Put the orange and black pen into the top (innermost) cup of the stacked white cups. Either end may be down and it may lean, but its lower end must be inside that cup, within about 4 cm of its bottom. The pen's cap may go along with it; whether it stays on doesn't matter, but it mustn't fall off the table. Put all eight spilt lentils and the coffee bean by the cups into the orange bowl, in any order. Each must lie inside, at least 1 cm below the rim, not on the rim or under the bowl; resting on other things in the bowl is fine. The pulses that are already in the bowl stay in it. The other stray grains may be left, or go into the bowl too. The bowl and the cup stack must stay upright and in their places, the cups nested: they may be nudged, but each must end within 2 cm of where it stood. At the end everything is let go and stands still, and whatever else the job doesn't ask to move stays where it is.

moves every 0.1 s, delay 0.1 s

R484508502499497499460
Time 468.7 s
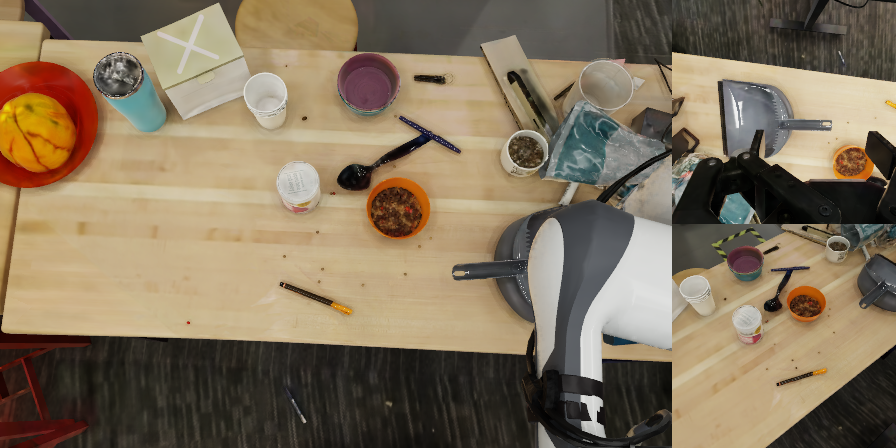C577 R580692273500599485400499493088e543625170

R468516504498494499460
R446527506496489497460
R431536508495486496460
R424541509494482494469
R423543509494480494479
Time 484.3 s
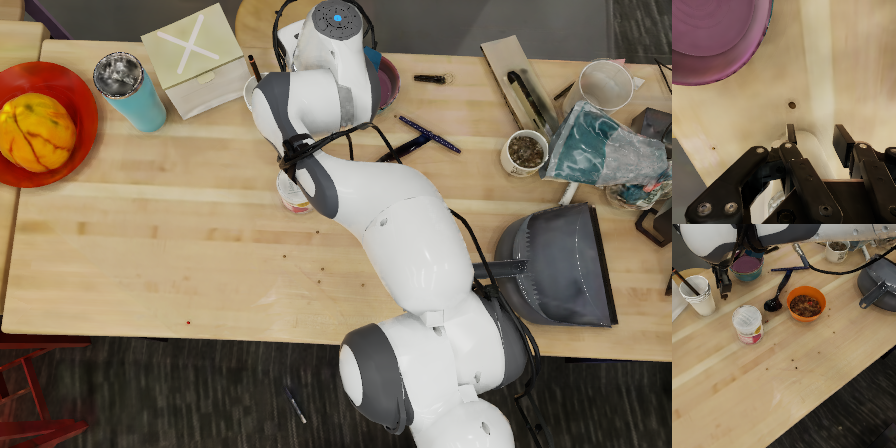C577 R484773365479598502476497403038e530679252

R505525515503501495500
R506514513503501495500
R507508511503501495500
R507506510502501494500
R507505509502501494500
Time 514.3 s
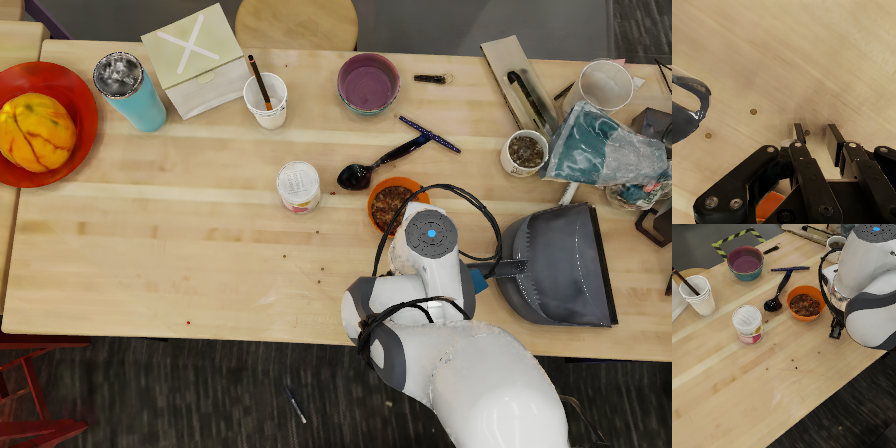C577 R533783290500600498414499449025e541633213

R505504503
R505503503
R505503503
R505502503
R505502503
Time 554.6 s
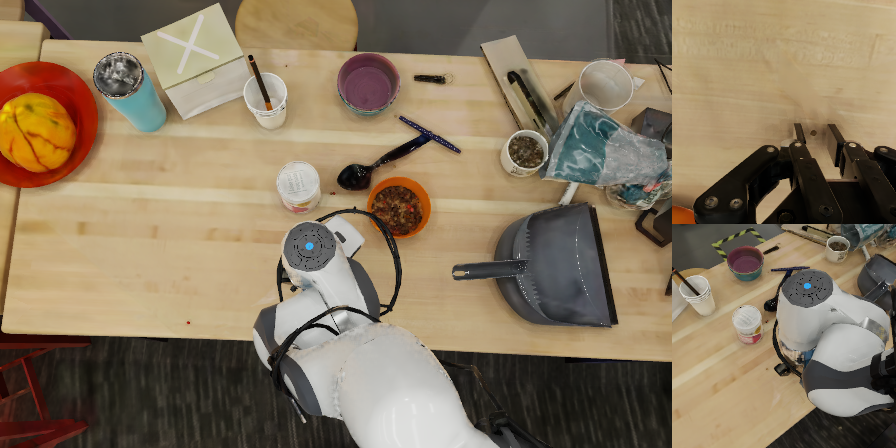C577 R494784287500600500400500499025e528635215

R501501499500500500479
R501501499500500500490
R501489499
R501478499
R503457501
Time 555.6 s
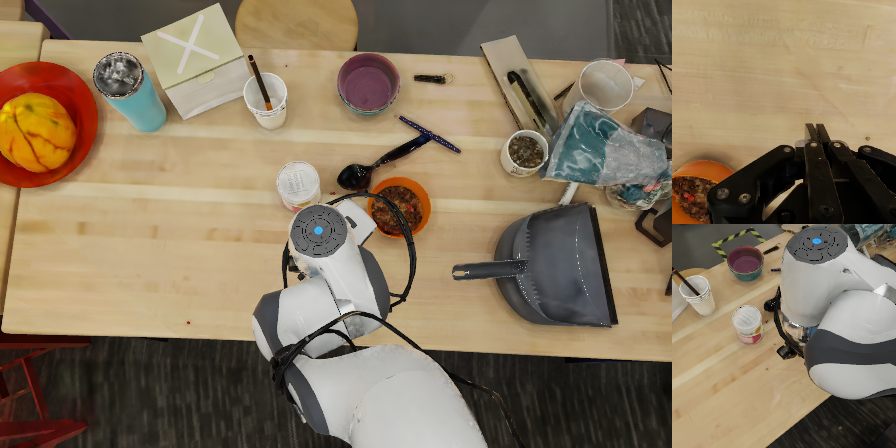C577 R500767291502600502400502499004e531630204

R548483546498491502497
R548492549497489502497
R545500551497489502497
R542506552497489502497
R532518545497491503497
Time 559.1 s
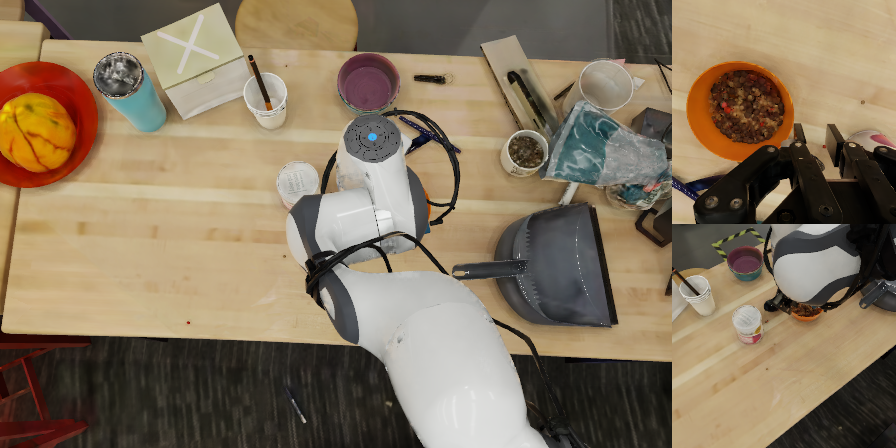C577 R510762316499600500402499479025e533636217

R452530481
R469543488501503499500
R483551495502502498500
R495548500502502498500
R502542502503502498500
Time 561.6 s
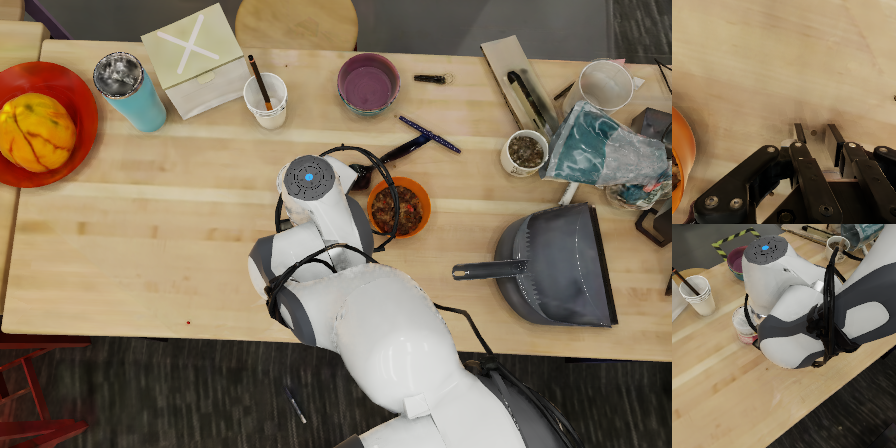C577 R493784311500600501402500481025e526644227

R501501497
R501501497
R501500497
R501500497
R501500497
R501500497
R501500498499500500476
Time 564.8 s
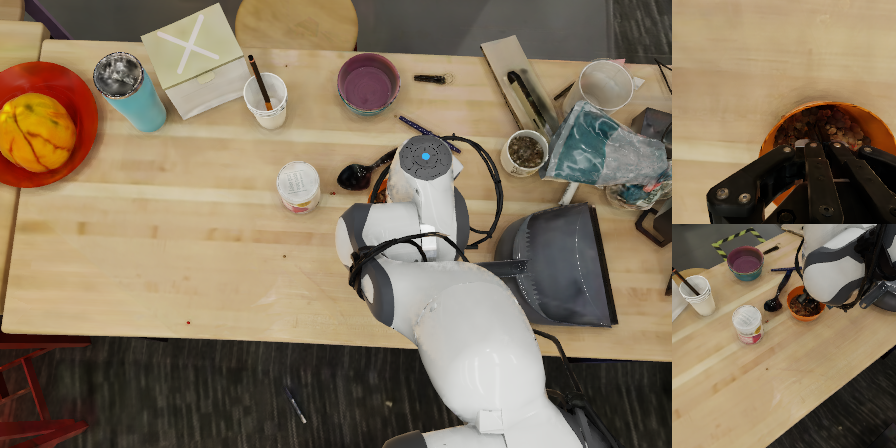C577 R533777314502600499400502499004e537640223

R498496512
R499497509
R499500505
R498502502
R498502500
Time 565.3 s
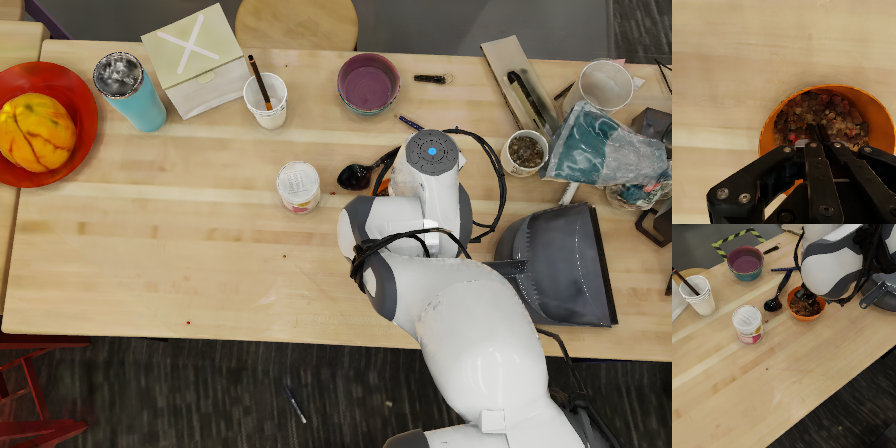C577 R533776317500600501400500498004e538640223

R498501500
hold
hold
hold
R501499498
R501499498
R500499498
R500499498
R500499498
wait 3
R499490499500500499521
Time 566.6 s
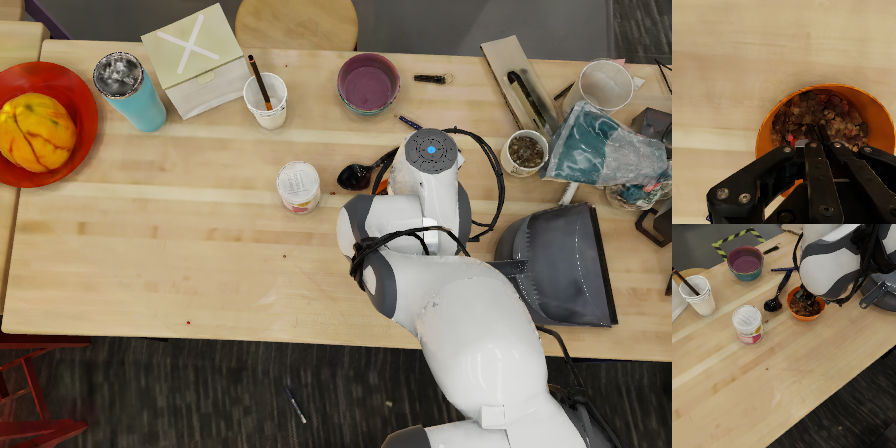C577 R533777318500600500400500498004e538640224

R498481499500500499521
R487465495500500499518
R476453491500500499508
R458458484
R445468479
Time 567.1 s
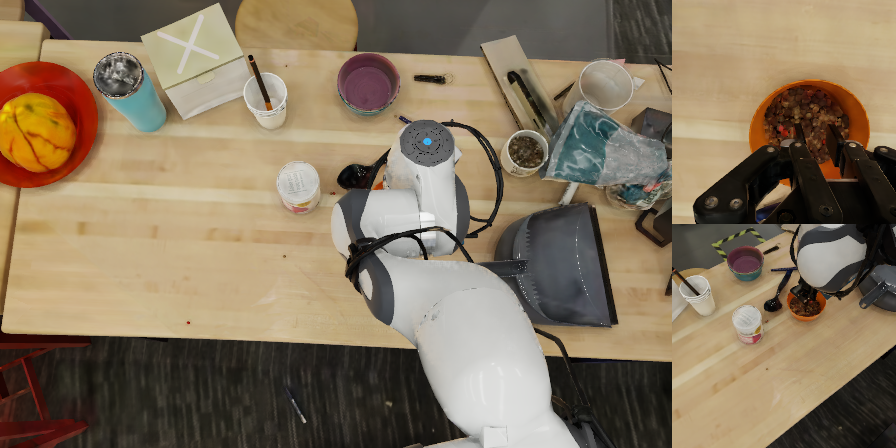C577 R529768317499600499400499497025e537638220

R438483474
R437495470
R439500470
R441501471
R442502472
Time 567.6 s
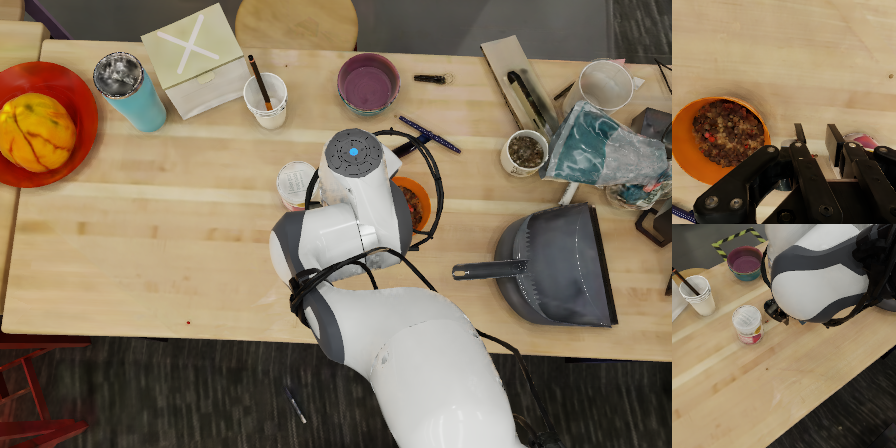C577 R506762310498600499400498497025e532634214

R443504473502501498500
R448517476502501498500
R453529479503501498500
R468543487503502498500
R479553494503502498500
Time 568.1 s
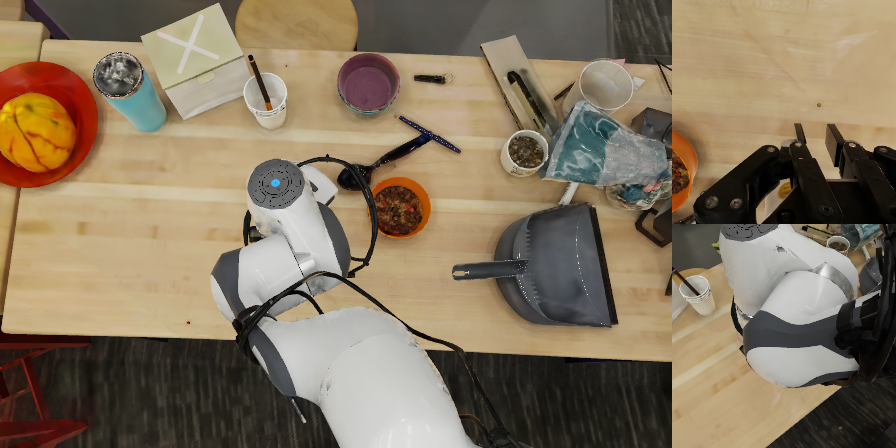C577 R481765299499600498400499497025e526635213

R491550500502501498500
R497544503
R500531505503501499500
R500520507503501499500
R501512507504501499500
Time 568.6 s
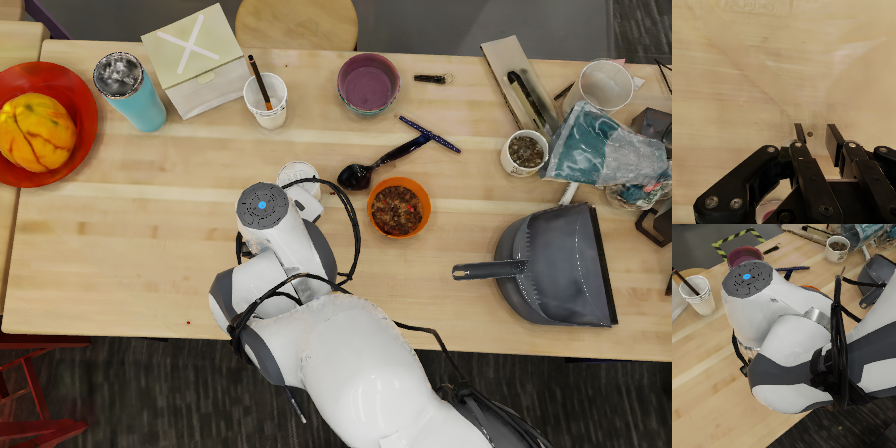C577 R477780297499600497400499498025e522640220

R501509507504501499500
R501507507504500499500
R501507506503500498500
R501508506503500498500
R501508506503501498500
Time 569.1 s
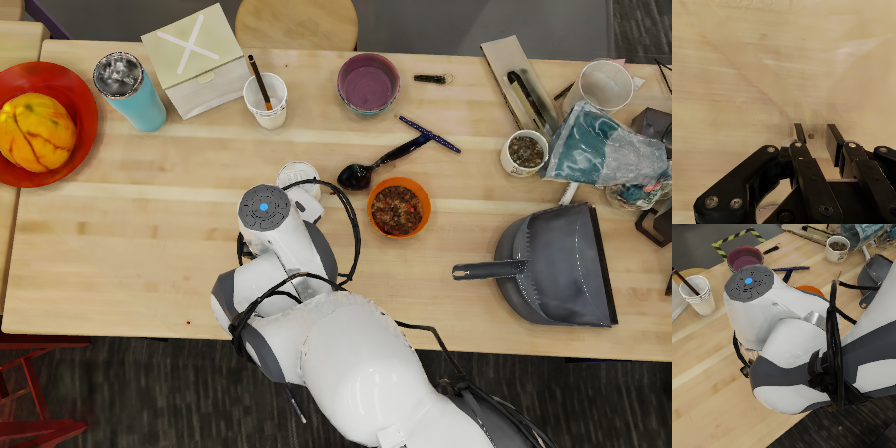C577 R477782297499600497400499498025e522641221

R501507506503501498500
R501507506503501499500
R500506507503500499500
R500505507503500499500
R500505506503500499500
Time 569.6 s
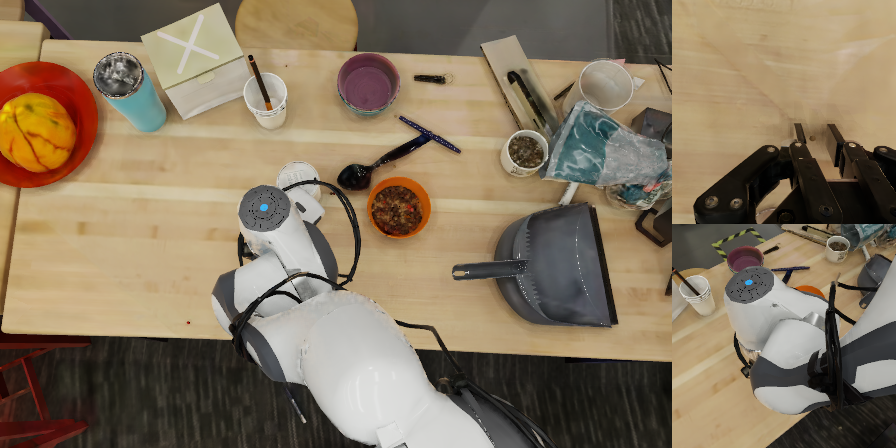C577 R477783297499600497400499498025e522641222

R500505505503500499500
R499503503
R499502501
hold
hold
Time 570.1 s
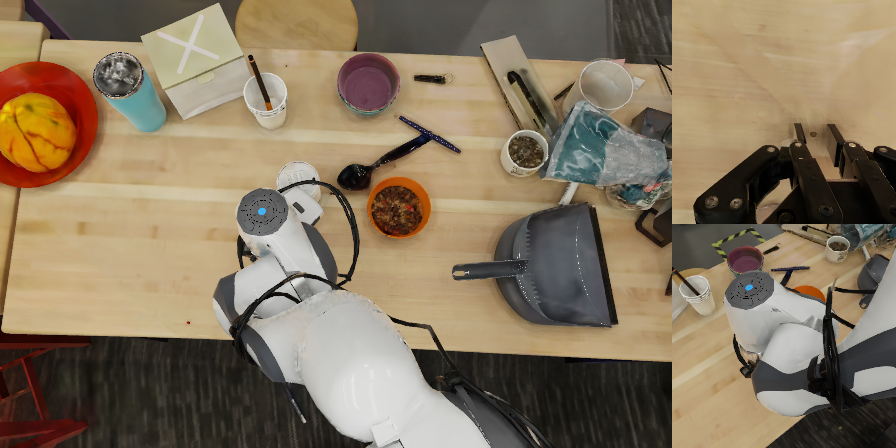C577 R477784298500600500400500498025e521642222

hold
hold
R501500499500500500476
R500500499500500500476
R501500498499500500480
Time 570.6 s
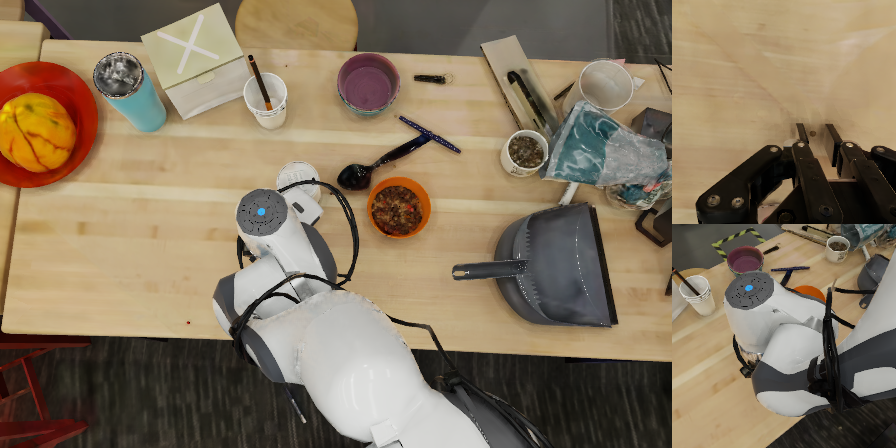C577 R477784299500600501400500498016e521642222

R501501498499500499490
R501489498
R501478498
R504457499
R507438500
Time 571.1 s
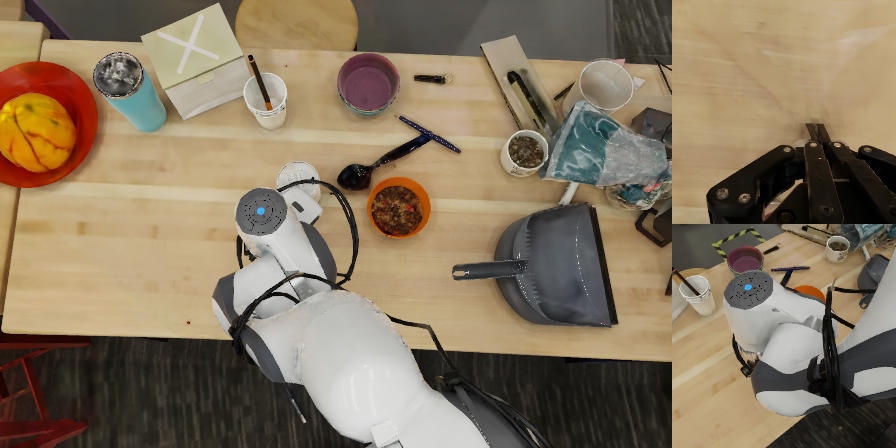C577 R477783299500600501400500498004e521641221

R521431504
R536433507
R553452512
R562471515
R566486516498499502497
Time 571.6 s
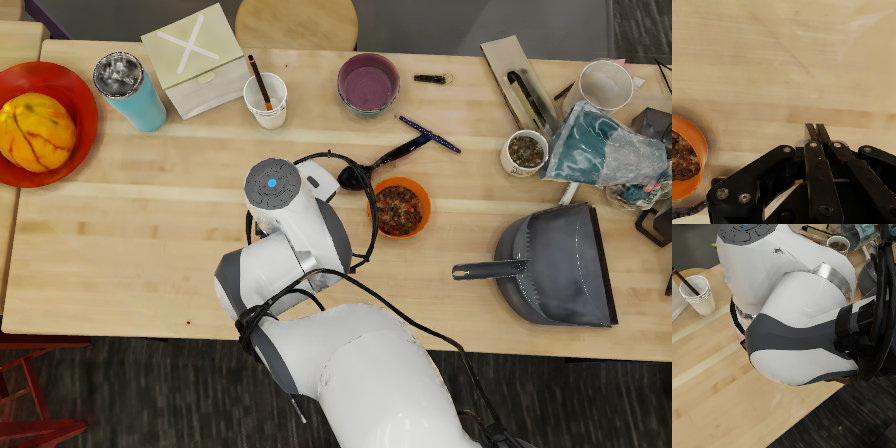C577 R485764304502600502400502499004e526635213

R565494516497499503497
R563496516497498503497
R561495518497498503497
R558499520498498503497
R556504522498498503497
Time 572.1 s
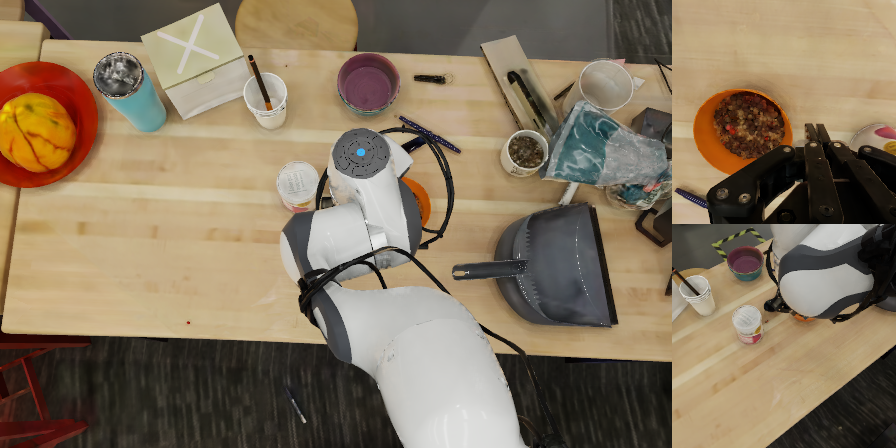C577 R514762314503600502400503500004e533635214

R543518518498498503497
R532529515498498503497
R516535511498498503497
R505535509499498503497
R499527507500498503497
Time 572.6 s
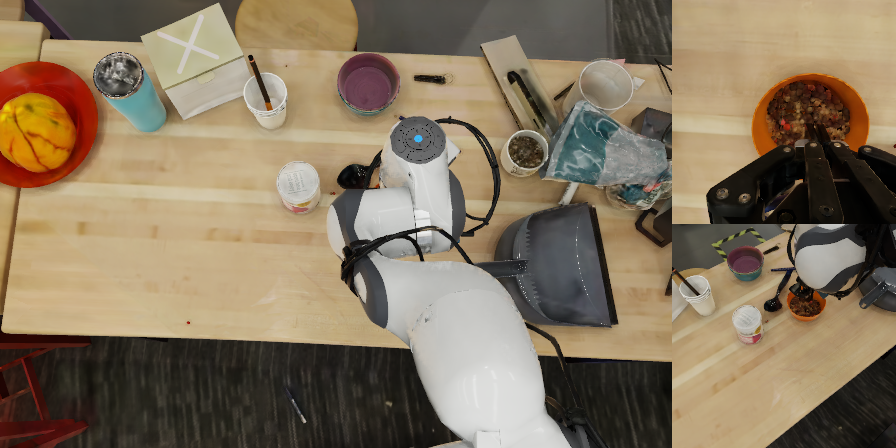C577 R531770319503600500400503500004e536638221

R497519506500498503497
R497508505500498503497
R497501505500498503497
R497497504501499503497
R497496503501499503497
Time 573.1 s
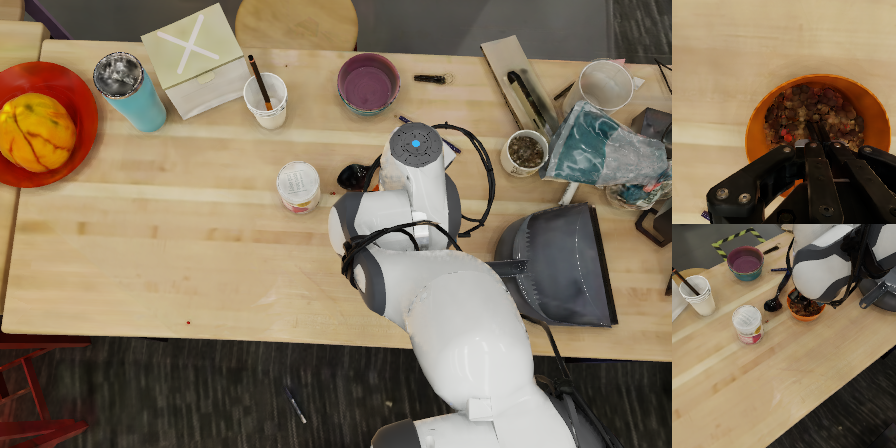C577 R531777319503600500400503499004e536642226

R497496502500499503497
R497497502500499503497
R498497502500499503497
R499498501
hold
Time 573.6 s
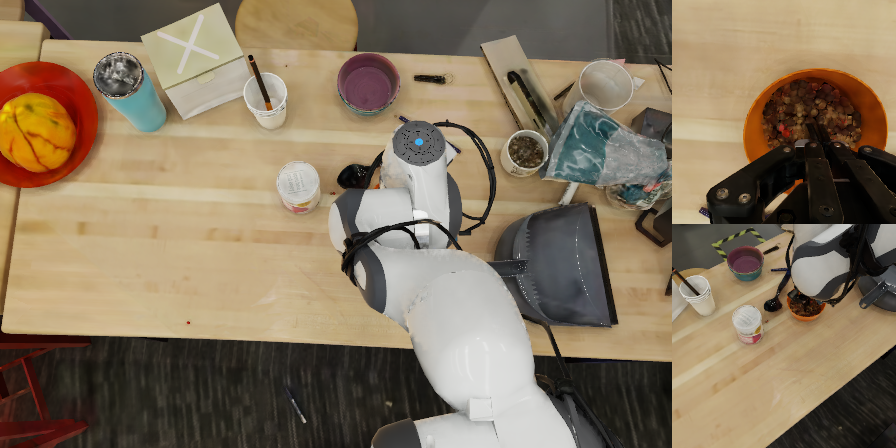C577 R531777320501600500400501499004e536642226

R498499499
R498499498
R498499498
hold
hold
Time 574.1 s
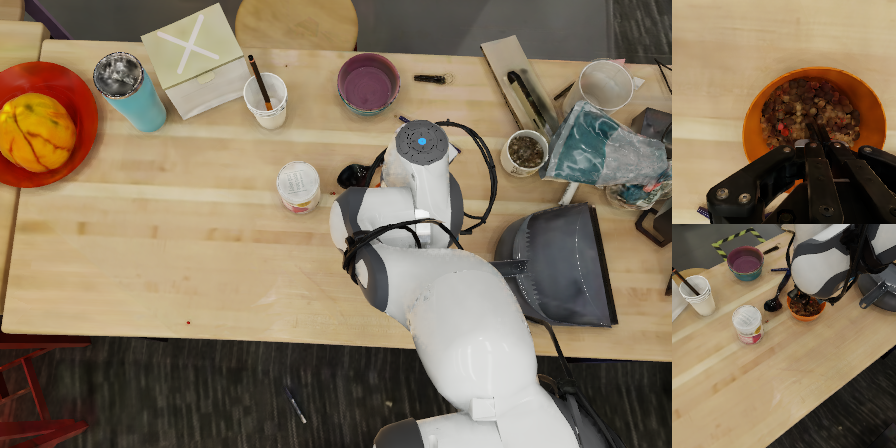C577 R530776321500600500400500498004e536642226

hold
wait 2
R500490498500500500540
R500481499500500500540
R499458497500500500538
R498439496500500500529
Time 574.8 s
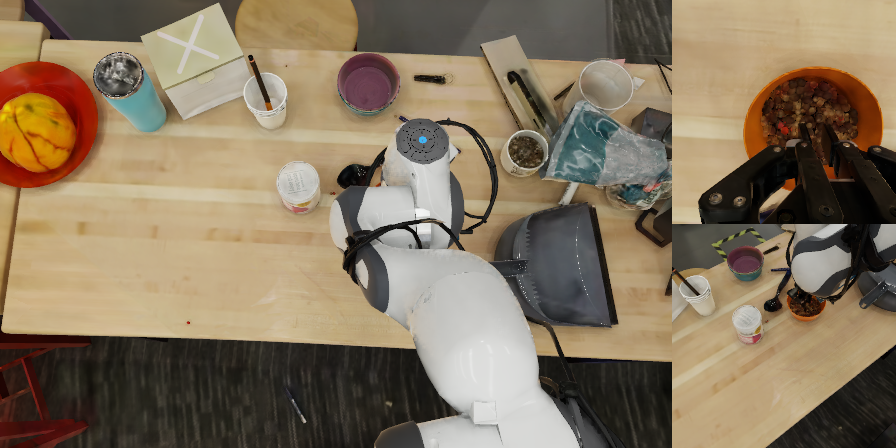C577 R530774321500600500400500498021e537640224

R493429489500500500520
R488427482500500500510
R484437475
R482449471
R482464470
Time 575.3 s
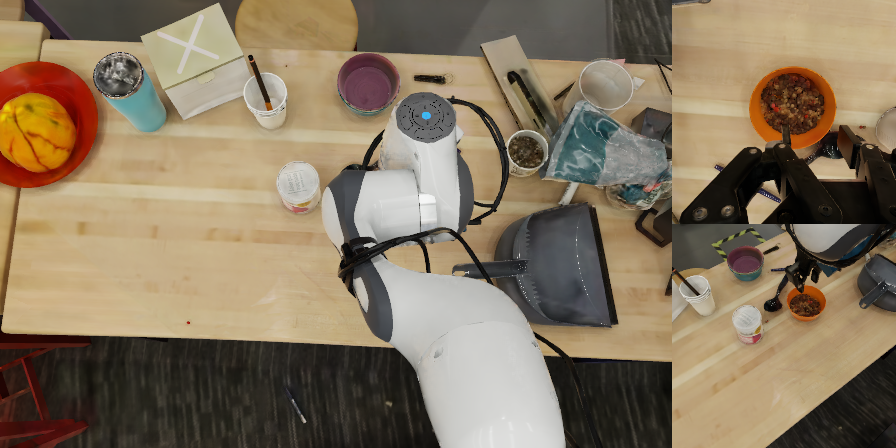C577 R527749318499600500400499497046e537633211

R483475470
R487484475
R491489480
R495495486
R498498490
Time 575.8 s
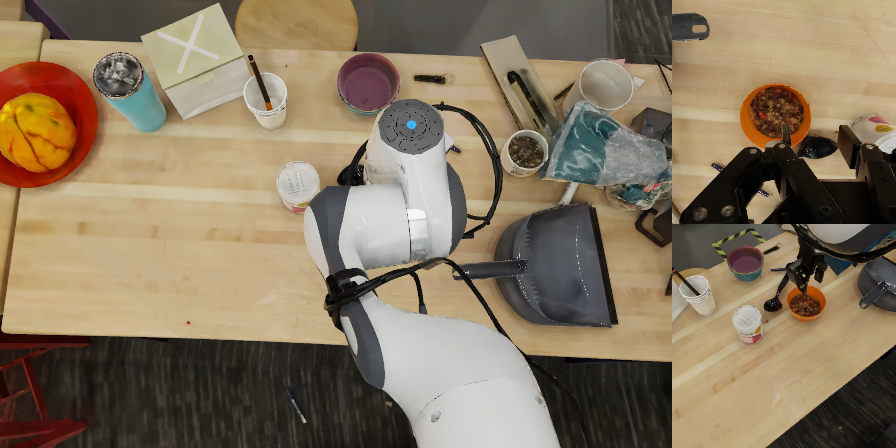C577 R522740310499600499400499496046e536629201

R499501493
R499502495
R499502495
R499501496
R499501497
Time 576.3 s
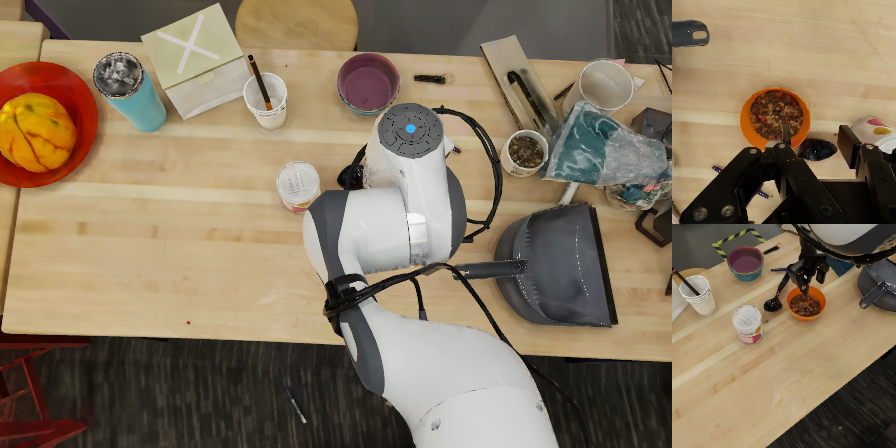C577 R521739309500600499400500497046e536628200

hold
hold
hold
R502500502
R501500502
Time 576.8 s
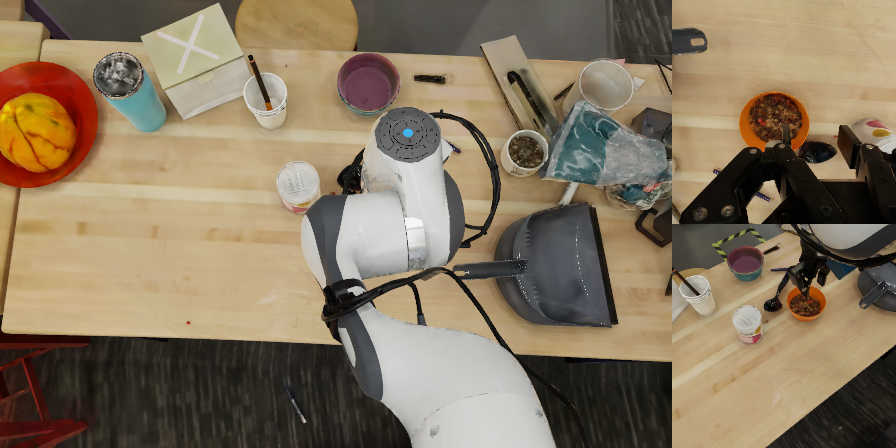C577 R521739308500600499400500498046e536628199

hold
hold
hold
hold
hold
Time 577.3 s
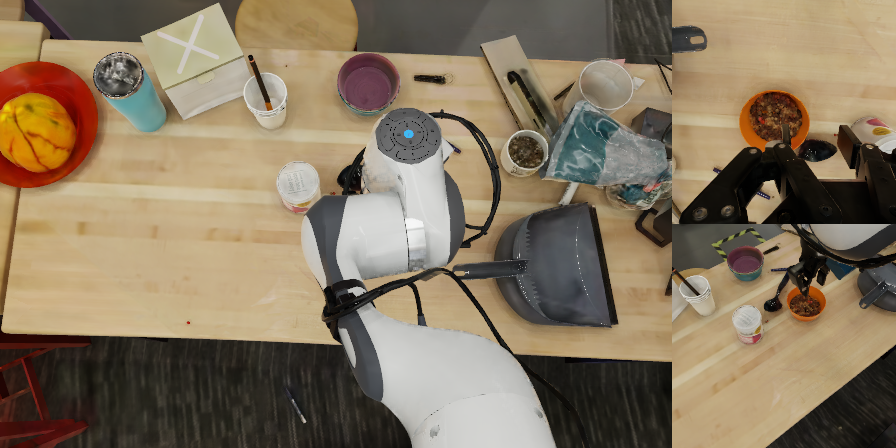C577 R521739308500600500400500498046e536628199

hold
hold
hold
hold
hold
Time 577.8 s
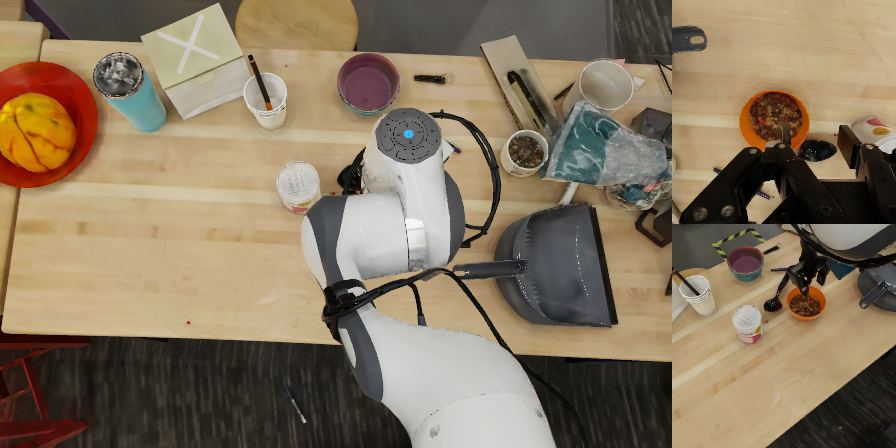C577 R521739308500600500400500498046e536628199

hold
hold
hold
hold
hold
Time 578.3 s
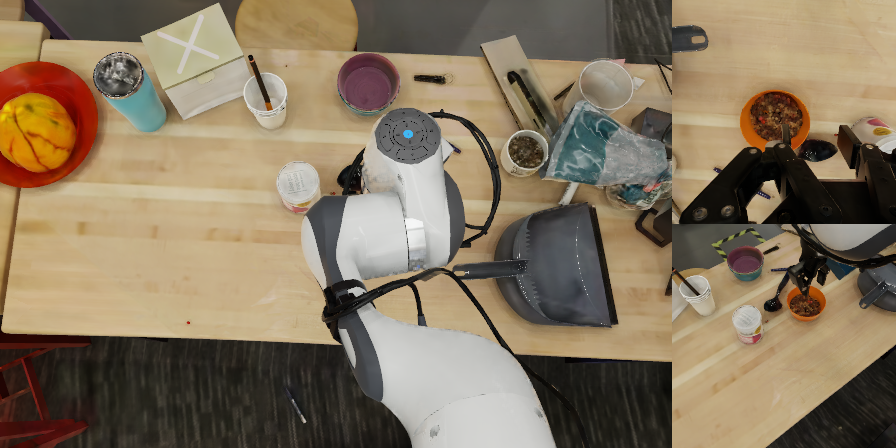C577 R521739308500600500400500498046e536628199

done
